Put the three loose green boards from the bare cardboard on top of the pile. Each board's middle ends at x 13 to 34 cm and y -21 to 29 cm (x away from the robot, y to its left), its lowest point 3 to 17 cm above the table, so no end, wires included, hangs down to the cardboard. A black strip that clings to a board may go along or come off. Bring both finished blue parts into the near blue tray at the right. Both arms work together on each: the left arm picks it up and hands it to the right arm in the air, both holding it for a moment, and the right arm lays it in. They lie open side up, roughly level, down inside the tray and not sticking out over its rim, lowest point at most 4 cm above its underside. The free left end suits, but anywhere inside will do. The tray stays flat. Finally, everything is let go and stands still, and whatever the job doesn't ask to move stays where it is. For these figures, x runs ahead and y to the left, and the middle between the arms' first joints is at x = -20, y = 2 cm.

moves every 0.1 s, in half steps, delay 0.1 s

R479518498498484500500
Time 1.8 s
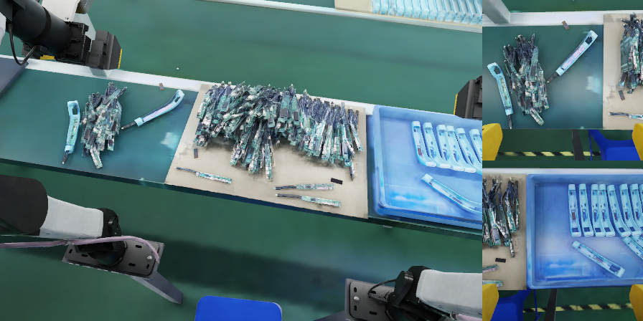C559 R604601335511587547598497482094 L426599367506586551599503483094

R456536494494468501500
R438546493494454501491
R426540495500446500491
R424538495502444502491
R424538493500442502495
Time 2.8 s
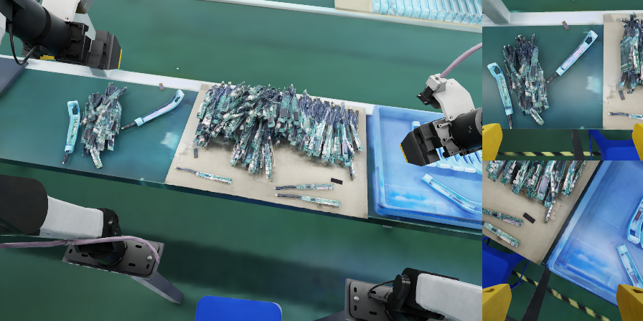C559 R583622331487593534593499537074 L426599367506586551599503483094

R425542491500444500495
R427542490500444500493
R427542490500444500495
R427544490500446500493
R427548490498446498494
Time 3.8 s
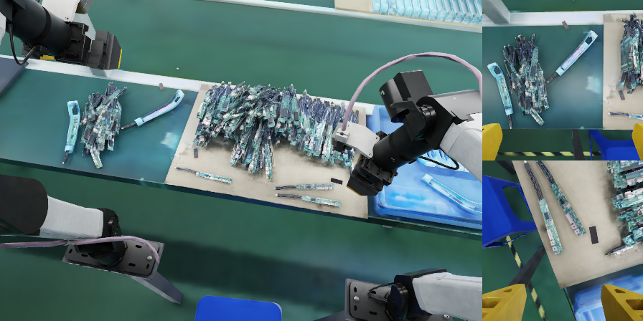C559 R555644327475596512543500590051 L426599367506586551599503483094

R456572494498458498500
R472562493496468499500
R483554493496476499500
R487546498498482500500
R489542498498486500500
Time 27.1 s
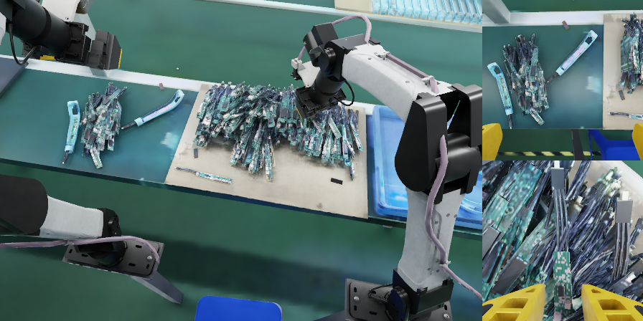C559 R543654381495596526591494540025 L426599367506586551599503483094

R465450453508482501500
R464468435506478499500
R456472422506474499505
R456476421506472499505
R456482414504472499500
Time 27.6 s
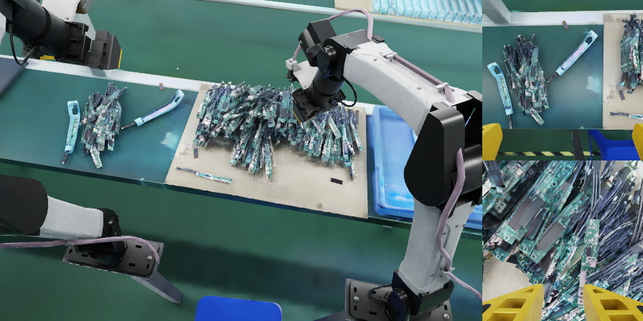C559 R537648371493596526587493549029 L426599367506586551599503483094

R452486415506470499500
R449488416506468499500
R452490421506470499500
R445490429506470499500
R440494433504470497500
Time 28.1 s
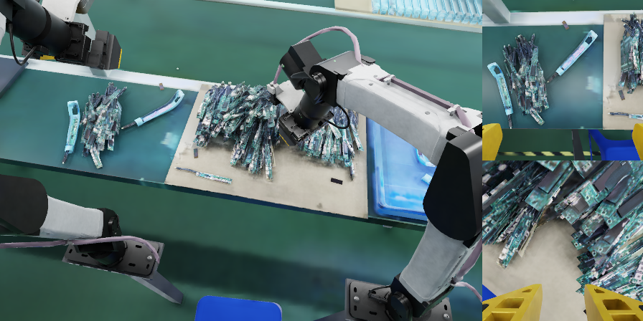C559 R528648357490596525578493562029 L426599367506586551599503483094

R443494443504472497500
R438496450506472497506
R433498457506472497506
R437500464504472497500
R427502476504472499500
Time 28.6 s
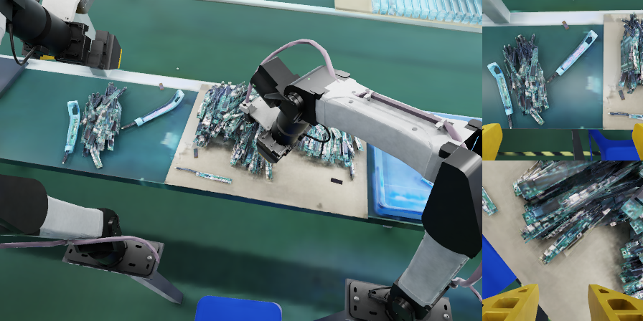C559 R515648347487596523567491574034 L426599367506586551599503483094

R417506490504472497500
R413510491504472497500
R413512489503470495505
R413510491503472495505
R412510495503472495500
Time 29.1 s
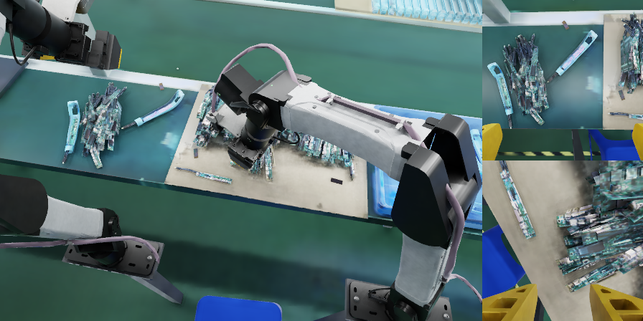C559 R497649346483596523554490584038 L426599367506586551599503483094

R410514494501470496500
R410516494501470496500
R411516491503470495500
R421534492504472497500
R435550491502474498500
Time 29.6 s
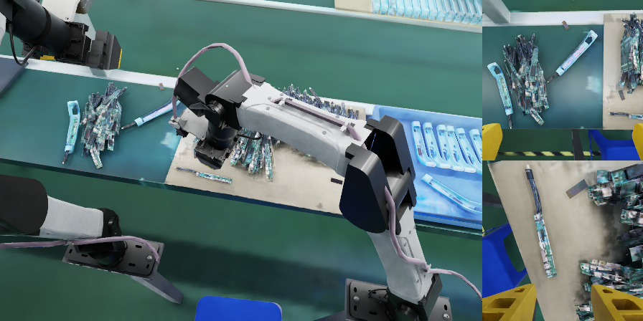C559 R480652346481596521540488591038 L426599367506586551599503483094

R454550494501478496500
R469550495502484498500
R477544494502486500500
R484542491500488500500
R495552485497488496500
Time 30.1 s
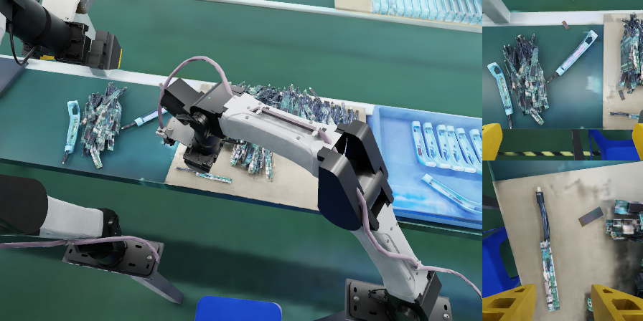C559 R474659349479595522535486593038 L426599367506586551599503483094

R501556482495490495500
R503552481495490493500
R501546482497492492500
R499546484497492494500
R501546484497492494500
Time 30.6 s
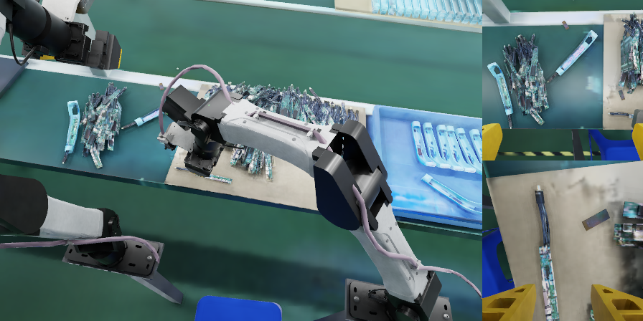C559 R474663349479595522533486593038 L426599367506586551599503483094

R503546481495492495500
R503540481495492495500
R503534483495492495500
R501530484495492495500
R501530484495492495500
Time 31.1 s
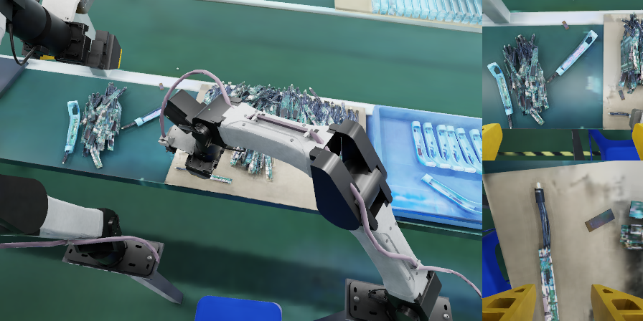C559 R474665348479595522533486593038 L426599367506586551599503483094

R501530484495494495500
R501528484497494494500
R500522486497494496500
R498516488
R496506490
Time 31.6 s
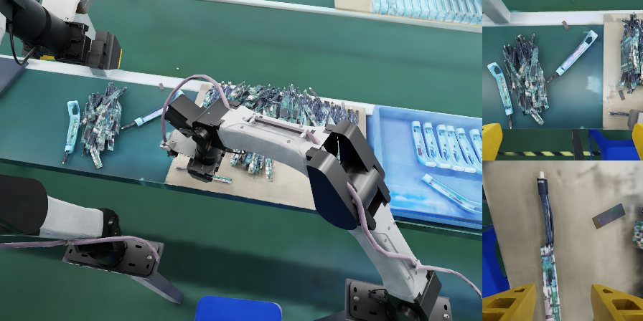C559 R475669347481596520530486594038 L426599367506586551599503483094

R497502494
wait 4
R498500498
R494500499
R491502497
R489504498
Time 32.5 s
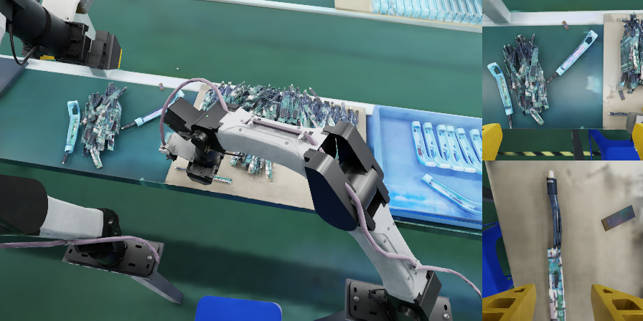C559 R474670346481596519529487595038 L426599367506586551599503483094

R490504500
R488500502
R489508504
R489514506
R493518505
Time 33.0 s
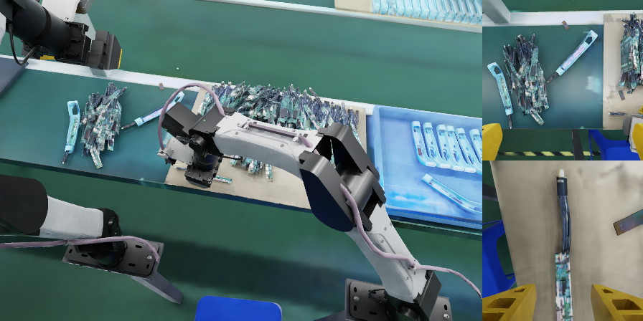C559 R472672346481596519528486595038 L426599367506586551599503483094

R500516502
R502520500
R502520502
R502522502
R504522499
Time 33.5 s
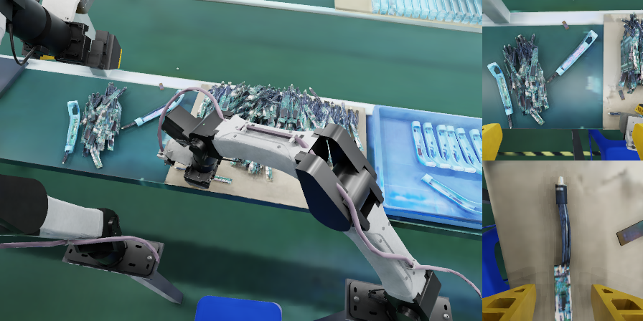C559 R472675346480596520528486595038 L426599367506586551599503483094

R504524499
R502518500
R502512502
R504512499
R504512499
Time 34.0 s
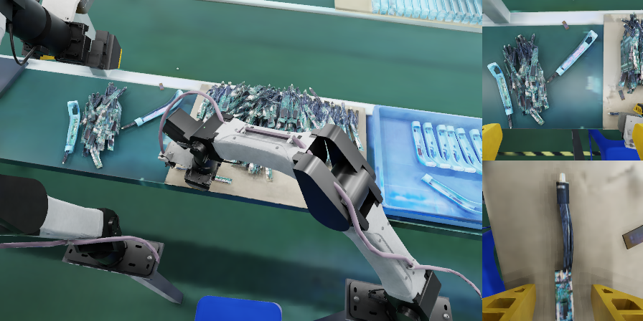C559 R472676346480596520528486595038 L426599367506586551599503483094

R504512499
R504512499
R504512499
R504512499
R504512499
R504510499
R504510499498502498462
R504510499498502498462
R504508501500502498485
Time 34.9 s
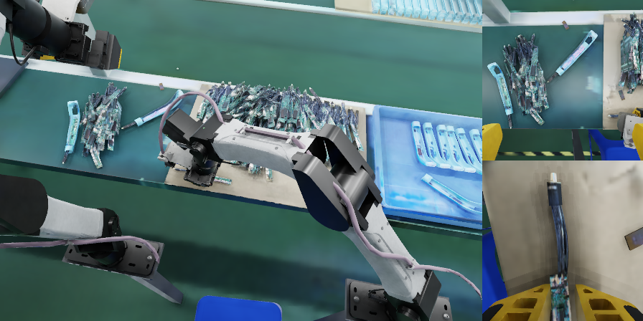C559 R471677346480596520529487595012 L426599367506586551599503483094

R504506501498500498489
R504506501498500498489
R504506501500500498489
R513490492 L506518511496508501500
R521476482 L512536524492516501500
R530450476498504498490 L518552533488522502492
R534422472498510498490 L523562537484528503492
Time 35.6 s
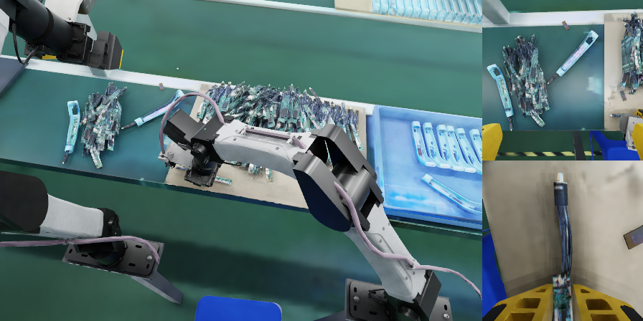C559 R473677345480596520530487594012 L426602370507587548598504480090

R523420480500508500490 L520544523490524500500
R505392493505510507490 L520536519492522499500
R492362503508514513490 L522532519494522501500
R486334513513518516490 L522538522492522501500
R474344523518514523490 L519532515492518499500
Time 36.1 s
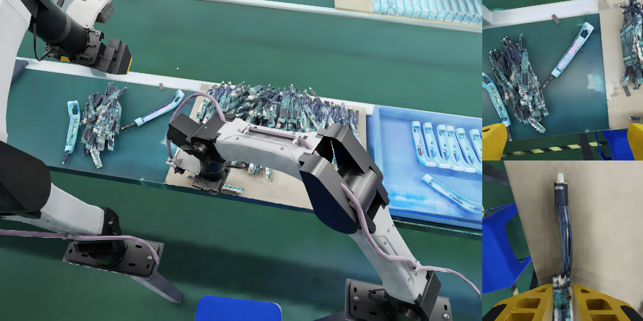C559 R480674339491599512535492593012 L428609374510590542595503470087

R474364523518508523490 L514522508496514499500
R493362516516512520490 L517524513496516499492
R504348513513516516490 L520536521492520499492
R498356514516514520490 L520534519492518499500
R493356519520514523490 L517530515494518499500
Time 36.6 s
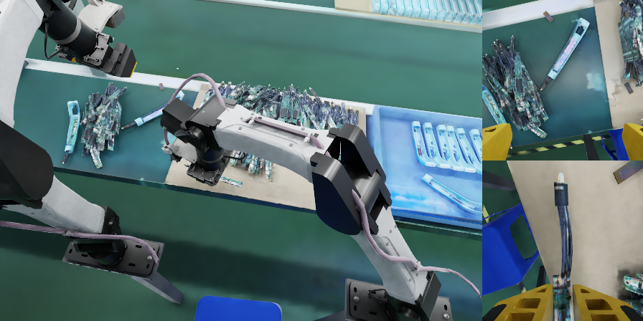C559 R479662339491599514543491590012 L430615378512592537593503463079

R521362515518518519490 L520532519494520501500
R543358513516522520490 L525544524492524501500
R543366513516520520490 L522544522490522502500
R565386509515522516490 L522542521490522502492
R587412509512524512490 L520538521492522501492
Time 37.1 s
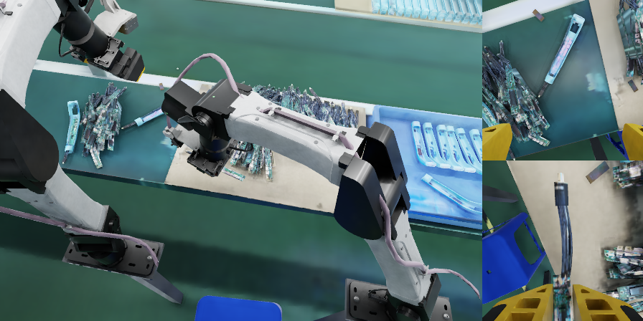C559 R483649338488598518551491585012 L432621382513594531589503454075

R597426511510526510490 L523538524494524501500
R596426516513526514490 L521538525494524501500
R594426516515524514490 L523536524494524501500
R598428513515524514490 L523536526494524501500
R595434522515524514490 L524536532494524501492
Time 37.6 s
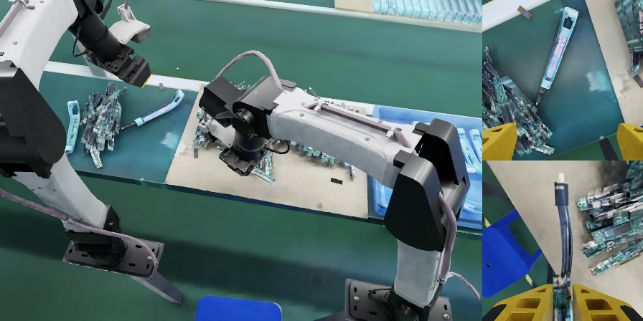C559 R501648338491598518562491578012 L434629385514596524584501446072

R595438532514526512490 L525534536496526503492
R577442533512522512490 L522524535500524502500
R571448544512522512490 L522524535500524502500
R567450555514522512490 L521526537499524504500
R556450551514518512490 L518524535501522504500
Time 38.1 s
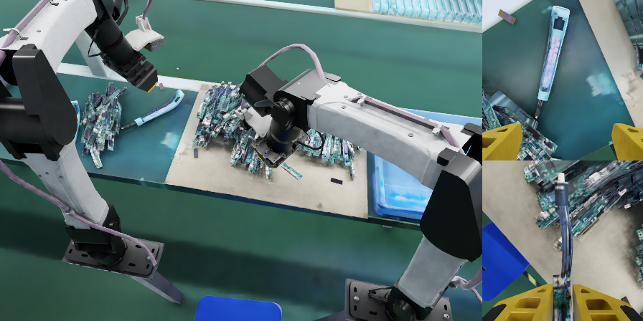C559 R516647343493598520574491567012 L437637390514598516577499436065

R545450559514516512490 L518526533499522504492
R536454569512516510490 L516526534499522504492
R532458578512516510490 L516526534499522506500
R524462591512514510490 L513530530499522506500
R519466594512514508490 L513530530499520506500
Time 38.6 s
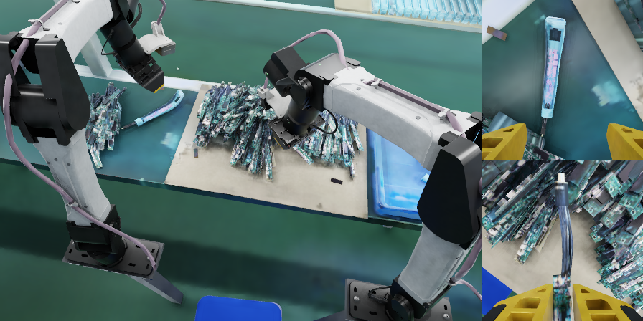C559 R525648355495597523583491556012 L440644395514599510569498428057

R515464599512514508490 L512530532499520506500
R513460573512508508490 L511520527501516506500
R516460570512510508490 L508522525501514506494
R518460578512510508490 L509524527501514506494
R521462594512514508490 L511532530501516506500
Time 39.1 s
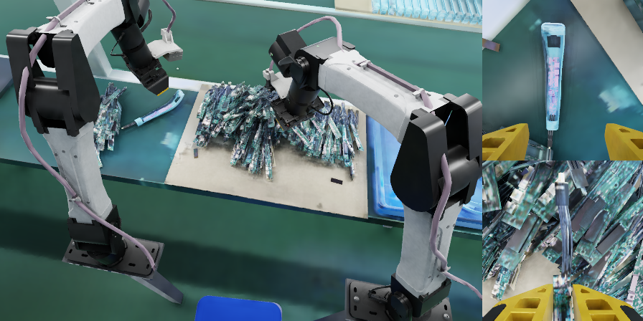C559 R527650370495597525587492548012 L442650398511599506563498423053

R520464568509510506490 L510526525501512506500
R518474556509508506490 L508532523501512506500
R513474549509508506490 L506532525501510506500
R513478549509508506490 L506538525501508506500
R513472538509508506490 L507528519501508504500
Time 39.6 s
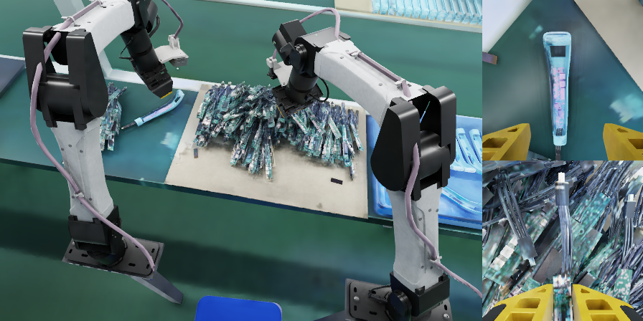C559 R529655382496597525590492543012 L443658402508600504559498420052

R513474526509506506490 L507524517501506504500
R508470523511504506490 L505522515501506504500
R508474521511502506490 L505524517501506504500
R511482514509502505490 L505520517
R514488510507502503490 L507518517
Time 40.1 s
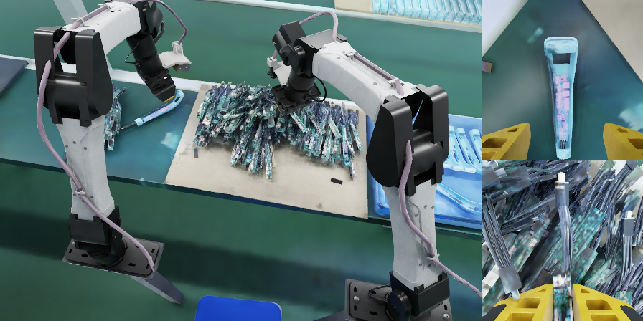C559 R529657384496596527591493542012 L443662402506600502559498419052

R516486507507502503490 L507516517502504502500
R516490507507502503490 L507516515
R516494507505502503490 L507516515
R516492507 L507510515
R516492507 L506506513
